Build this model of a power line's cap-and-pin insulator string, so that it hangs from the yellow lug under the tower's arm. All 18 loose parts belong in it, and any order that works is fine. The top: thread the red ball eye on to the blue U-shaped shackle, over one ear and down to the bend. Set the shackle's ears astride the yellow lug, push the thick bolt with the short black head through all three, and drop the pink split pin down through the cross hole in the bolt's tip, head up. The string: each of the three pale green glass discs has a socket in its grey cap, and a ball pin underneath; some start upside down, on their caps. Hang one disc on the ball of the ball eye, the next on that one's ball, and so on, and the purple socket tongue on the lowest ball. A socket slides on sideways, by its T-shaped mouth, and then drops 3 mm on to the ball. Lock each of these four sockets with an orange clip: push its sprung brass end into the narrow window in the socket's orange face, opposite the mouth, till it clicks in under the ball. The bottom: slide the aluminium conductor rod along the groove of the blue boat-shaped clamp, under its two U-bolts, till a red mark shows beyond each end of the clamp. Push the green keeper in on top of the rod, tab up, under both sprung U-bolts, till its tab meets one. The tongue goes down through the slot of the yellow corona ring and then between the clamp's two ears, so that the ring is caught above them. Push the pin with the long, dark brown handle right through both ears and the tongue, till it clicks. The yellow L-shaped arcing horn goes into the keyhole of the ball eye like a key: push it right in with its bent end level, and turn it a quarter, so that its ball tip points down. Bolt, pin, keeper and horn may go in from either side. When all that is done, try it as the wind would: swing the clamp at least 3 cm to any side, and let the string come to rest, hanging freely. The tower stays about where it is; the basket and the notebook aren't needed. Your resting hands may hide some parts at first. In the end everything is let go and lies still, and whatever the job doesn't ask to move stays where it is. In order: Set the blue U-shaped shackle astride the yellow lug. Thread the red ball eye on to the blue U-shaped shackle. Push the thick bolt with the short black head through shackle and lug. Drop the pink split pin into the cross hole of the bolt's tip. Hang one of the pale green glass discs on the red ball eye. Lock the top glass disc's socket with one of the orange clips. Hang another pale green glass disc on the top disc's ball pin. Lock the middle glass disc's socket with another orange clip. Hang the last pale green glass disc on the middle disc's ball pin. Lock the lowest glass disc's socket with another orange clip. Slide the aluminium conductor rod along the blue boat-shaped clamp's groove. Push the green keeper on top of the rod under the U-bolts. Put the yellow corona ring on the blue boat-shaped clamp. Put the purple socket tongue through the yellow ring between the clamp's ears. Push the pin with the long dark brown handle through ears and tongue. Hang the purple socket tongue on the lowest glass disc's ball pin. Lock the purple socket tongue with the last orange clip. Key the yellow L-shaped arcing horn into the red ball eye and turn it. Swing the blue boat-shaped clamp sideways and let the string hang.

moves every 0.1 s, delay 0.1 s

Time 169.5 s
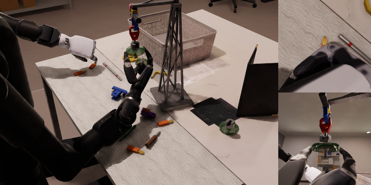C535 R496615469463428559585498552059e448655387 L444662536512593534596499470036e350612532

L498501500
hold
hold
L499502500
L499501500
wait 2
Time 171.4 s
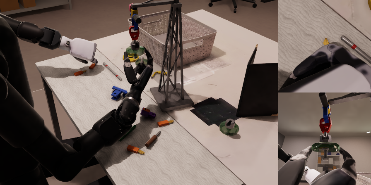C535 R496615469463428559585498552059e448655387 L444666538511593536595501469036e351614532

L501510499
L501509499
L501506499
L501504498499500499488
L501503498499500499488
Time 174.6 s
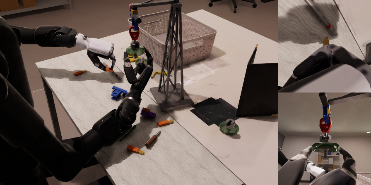C535 R496615469463428559585498552059e448655387 L469654506525585454595469495015e368629527

L514476481481499495500e510515490
L511477481480499495500
L508478483480499495500
L507477485481499495500
L506475488481498495500
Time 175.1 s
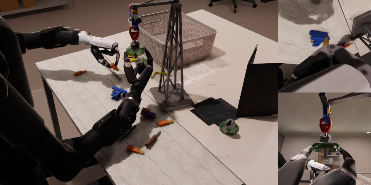C535 R496615469463428559585498552059e448655387 L474643496531563428592463507015e372635523

L505475490481498495500
L504474491480499495500
L503475492480499496500
L502475494481499496500
L501475495481499495500
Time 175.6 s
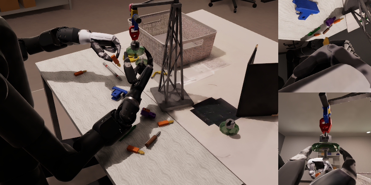C535 R496615469463428559585498552059e448655387 L476633491535535413590462521015e374640519

L500475496480500495500
L499476496480500496500
L500478497481501496500
L500479497481501496500
L501481497481502495500
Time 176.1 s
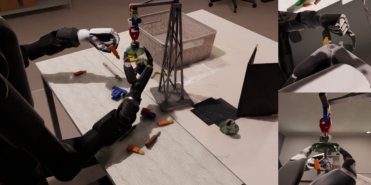C535 R496615469463428559585498552059e448655387 L475621487534502406588465531015e375645514

L501482497480502495500
L503485496480502495500
L504486496481502495500
L505488497480502494500
L506488497480502494500
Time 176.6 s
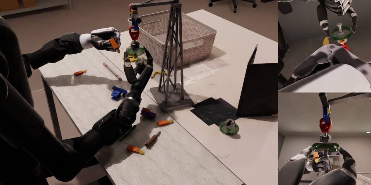C535 R496615469463428559585498552059e448655387 L476613484527464411588471538015e379652504

L507490499480501495500e511511481
L507491500480501495500e510510480
L507493501480501496500
L508495501480501496500
L508496503480500496500
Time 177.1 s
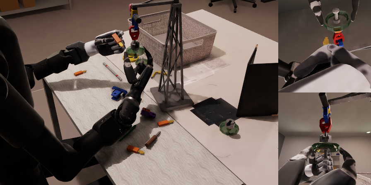C535 R496615469463428559585498552059e448655387 L479609484522437426587478544015e384657495

L508497505479500497500
L508499507479500498500
L508501508479499498500
L509502507479499498500
L509503505480499498500
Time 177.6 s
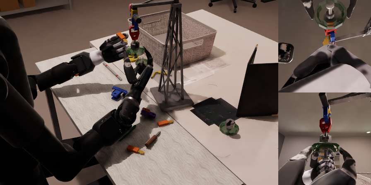C535 R496615469463428559585498552059e448655387 L483609486518414452587491548015e389661483

L506502503488499499500
L504500500495499499500
L503498499
L504498498
L504498496
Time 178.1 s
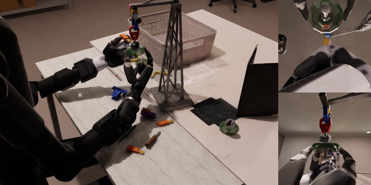C535 R496615469463428559585498552059e448655387 L486609485517408465587498549015e392663476

L504498496
L503499498
L502498500
L501498501
L500498501
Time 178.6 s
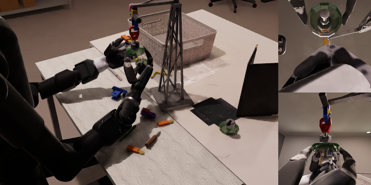C535 R496615469463428559585498552059e448655387 L487610484517407466587498550014e393663474

L500498501
L500498501
L500498501
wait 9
L501500498501502501500
L502500497501503502500
L502500496502504503500
L502500495502504503500
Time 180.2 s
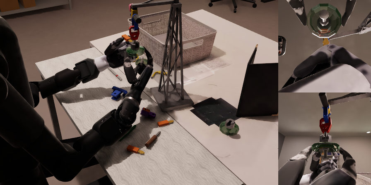C535 R496615469463428559585498552059e448655387 L487610483518409464588499548014e393662475

L502500495501503502500
L502500495
L502500495
L503500495
L503500495
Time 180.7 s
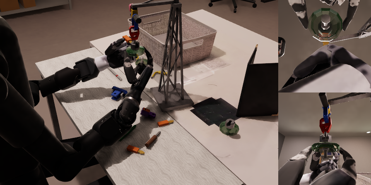C535 R496615469463428559585498552059e448655387 L488609482519409463589500547014e394662476

L503500495
L503501495
L503501495
L502501496
L502501497
